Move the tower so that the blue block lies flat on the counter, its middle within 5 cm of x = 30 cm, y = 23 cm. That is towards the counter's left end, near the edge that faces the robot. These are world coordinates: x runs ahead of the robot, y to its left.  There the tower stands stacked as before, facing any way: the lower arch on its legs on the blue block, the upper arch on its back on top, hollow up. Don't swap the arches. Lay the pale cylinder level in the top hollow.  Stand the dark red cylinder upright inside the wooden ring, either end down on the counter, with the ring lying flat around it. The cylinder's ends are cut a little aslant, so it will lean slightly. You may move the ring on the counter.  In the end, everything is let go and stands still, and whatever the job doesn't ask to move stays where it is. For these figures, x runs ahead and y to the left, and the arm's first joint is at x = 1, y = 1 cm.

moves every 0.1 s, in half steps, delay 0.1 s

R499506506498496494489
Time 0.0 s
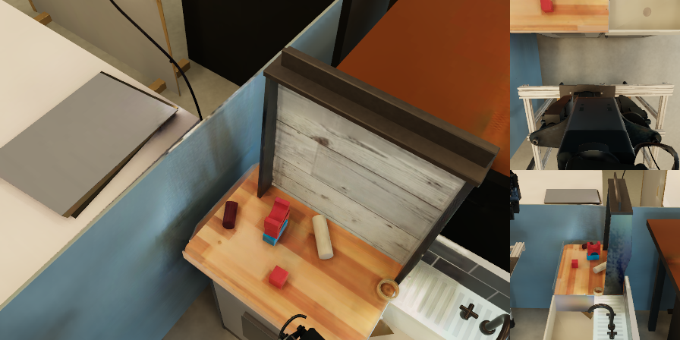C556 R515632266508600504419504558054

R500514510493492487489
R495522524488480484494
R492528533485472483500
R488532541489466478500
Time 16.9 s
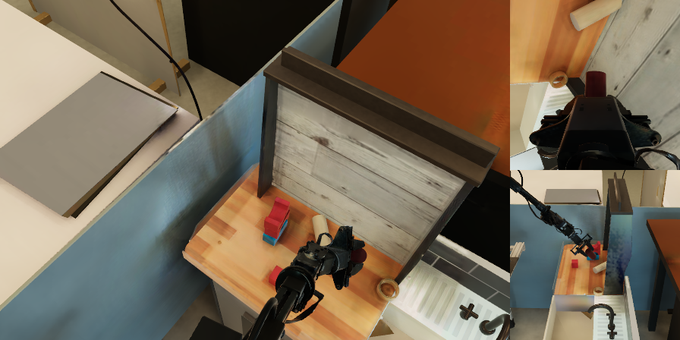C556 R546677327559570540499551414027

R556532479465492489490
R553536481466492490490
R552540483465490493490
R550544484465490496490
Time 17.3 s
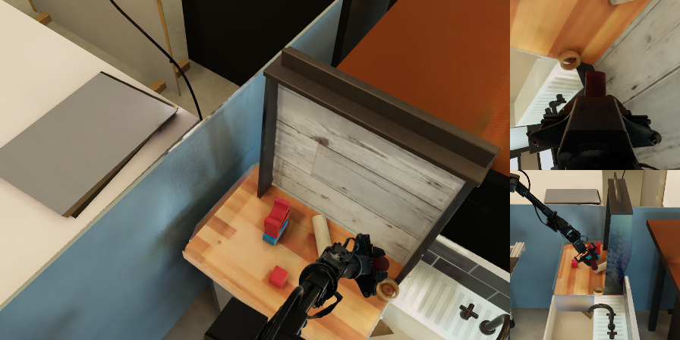C556 R555683325561573529512528405027

R547540486470492497490
R535534487478496496490
R527532490479494498490
R521528495480492500490
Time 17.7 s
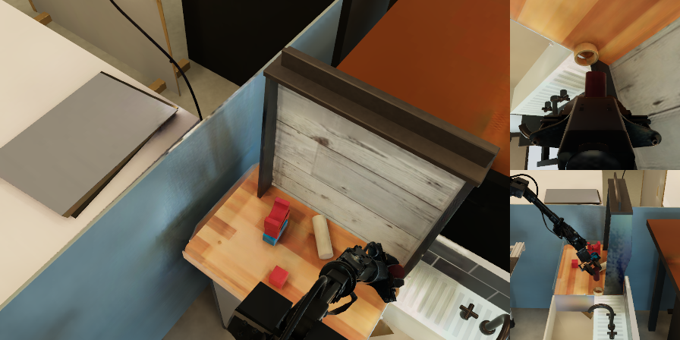C556 R561690323561576521520511403027

R518526494486496501490
R515524494487496499490
R511516495490498500490
R509516496490498500490
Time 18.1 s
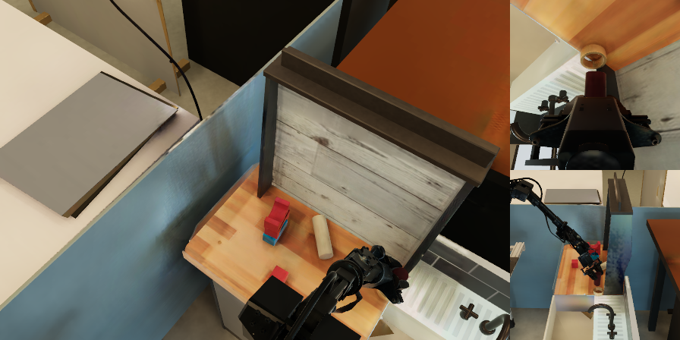C556 R563693323560578518524504403027

R510518497490498500490
R509516499490498500490
R503514498494498499490
R498506504
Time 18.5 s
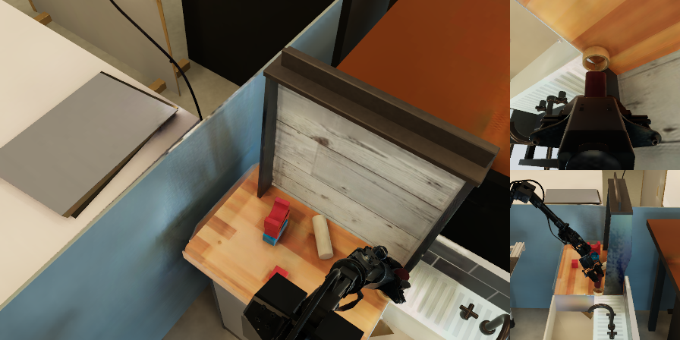C556 R564695323560578516527500404027

R498506501
R500506500
R500506497
R502506499
R502506499
R500506500
R500506500
R502506499
R502506499
R502506499
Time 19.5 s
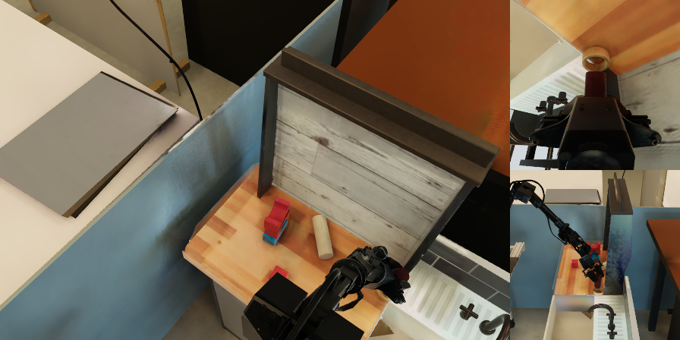C556 R564695323560578516526500403027

R499506498
R500502500
hold
hold
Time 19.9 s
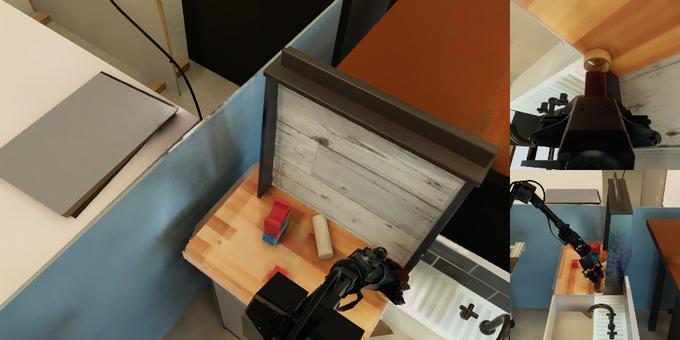C556 R564696323560579515526499403027

R502506503500498500490
R507510507503498500490
R507510507
R502514506
R502514503
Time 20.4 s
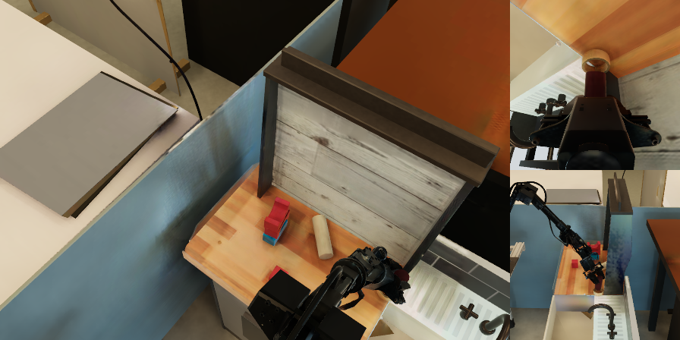C556 R565697324560578516526499403027

R501512502
R500512503
R500514503
R500514500
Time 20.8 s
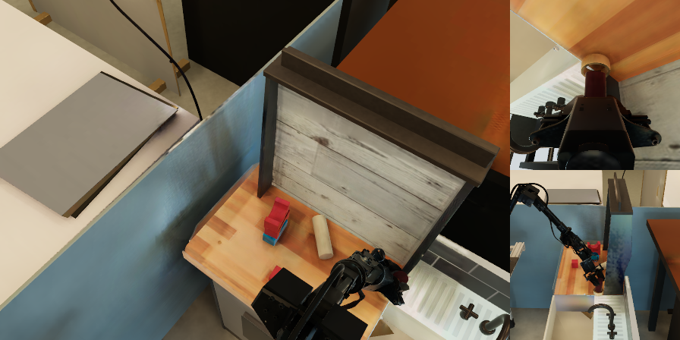C556 R565700324560578515526499403027

R500514500
R500514503
R500512503
R500512503
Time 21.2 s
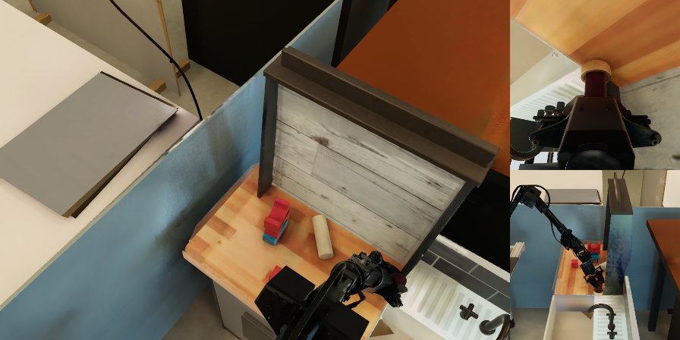C556 R565702323560578515526499403027

R501514502
R500500500500500500490
R500500500
hold
